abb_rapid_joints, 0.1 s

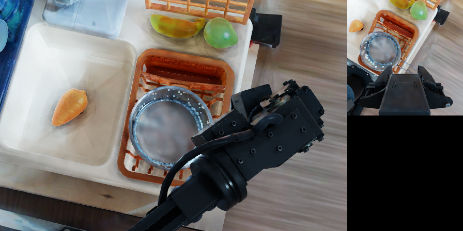R joints -42 -10 19 11 82 -71, 205 -151 80, 15 17 -97, 47 -88 -8, 49. Camera 66 -105 662, 24 4 -97, 18 -98 0
MoveAbsJ [-42.3,-9.5,18.7,11.1,81.7,-71.5], vmax, fine, tool0;
g_MoveTo 48.9;

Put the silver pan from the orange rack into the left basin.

MoveAbsJ [-45.8,-5.8,17.6,10.8,81.3,-84.2], vmax, fine, tool0;
g_MoveTo 47.7;
